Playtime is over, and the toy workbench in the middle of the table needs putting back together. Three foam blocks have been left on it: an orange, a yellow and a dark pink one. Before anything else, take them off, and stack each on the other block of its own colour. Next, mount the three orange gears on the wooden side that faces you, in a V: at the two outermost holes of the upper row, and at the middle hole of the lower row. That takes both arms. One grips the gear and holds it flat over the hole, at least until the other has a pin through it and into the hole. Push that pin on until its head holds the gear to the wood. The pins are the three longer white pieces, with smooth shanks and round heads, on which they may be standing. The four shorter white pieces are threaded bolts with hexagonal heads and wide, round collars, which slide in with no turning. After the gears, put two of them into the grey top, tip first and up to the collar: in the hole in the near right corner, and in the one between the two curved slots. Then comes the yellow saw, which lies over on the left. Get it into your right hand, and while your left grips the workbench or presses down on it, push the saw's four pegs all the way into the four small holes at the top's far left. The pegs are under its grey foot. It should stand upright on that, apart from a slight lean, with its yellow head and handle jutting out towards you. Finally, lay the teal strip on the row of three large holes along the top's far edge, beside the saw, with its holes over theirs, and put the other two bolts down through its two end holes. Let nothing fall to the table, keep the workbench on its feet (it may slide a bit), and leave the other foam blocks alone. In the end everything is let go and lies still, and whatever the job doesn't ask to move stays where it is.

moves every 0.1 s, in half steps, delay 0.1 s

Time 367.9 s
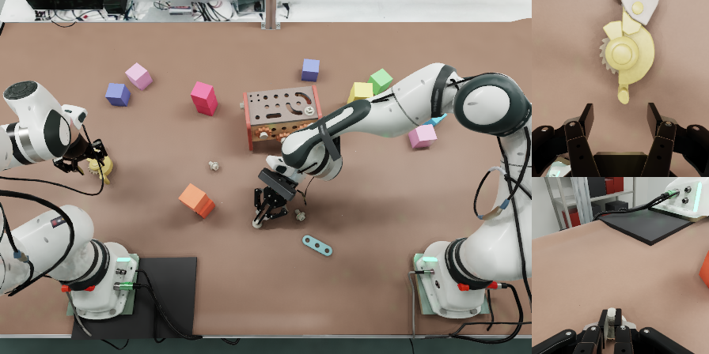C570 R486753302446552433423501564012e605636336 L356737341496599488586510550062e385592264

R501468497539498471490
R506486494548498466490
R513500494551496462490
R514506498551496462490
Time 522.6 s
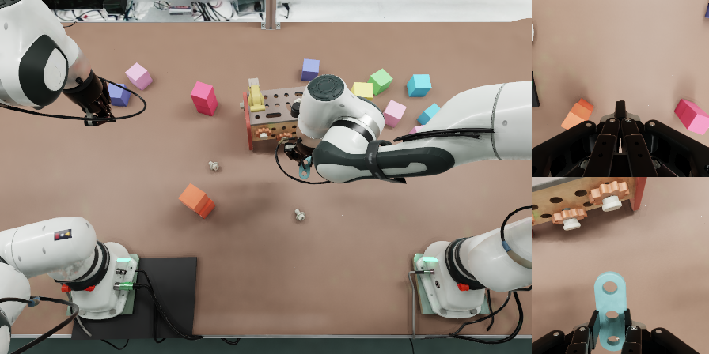C570 R523720340499600497599500485030e613595287 L396679351500600500499500600001e388602231

R470478588492556507490
R470478590492556507490
R470478590491556505490
R470478590491556505490
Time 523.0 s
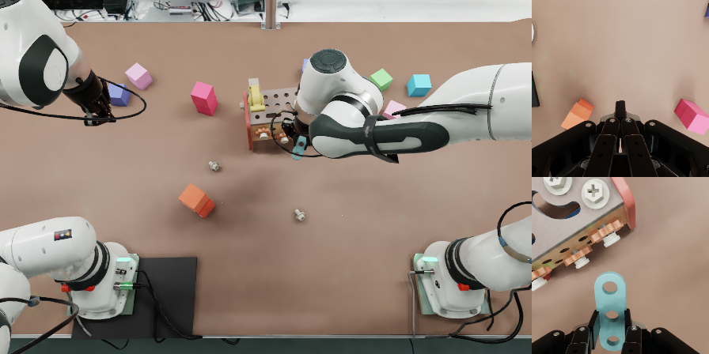C570 R519715355494600498589505455030e612597293 L396679351500600500499500600001e388602231

R469478592489556506490
R469482592489556506490
R470486594489556506490
R470490594490554508490
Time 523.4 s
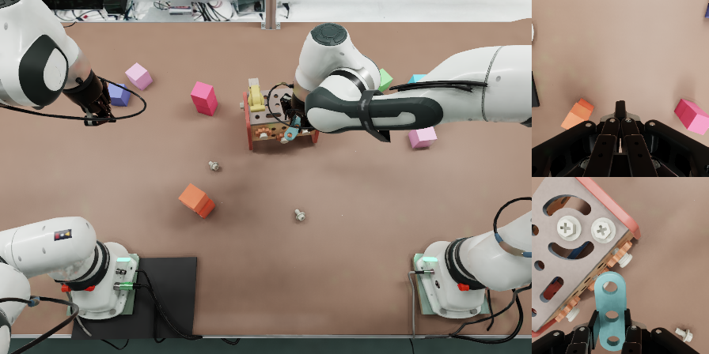C570 R516711368489599498573506432030e610600299 L396679351500600500499500600001e388602231

R470496594490554508490
R471500591487554506490
R471502591487554506490
R469504592487554506490
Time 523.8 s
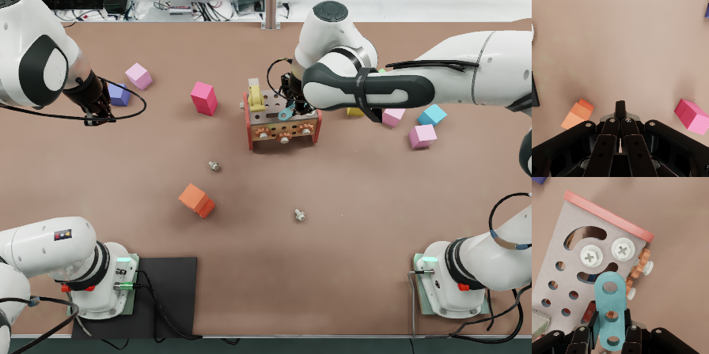C570 R514709379485599499554507416030e609603305 L396679351500600500499500600001e388602231

R465508591485554507490
R463512586485552507490
R467514561487538506490
R465524549489532506490
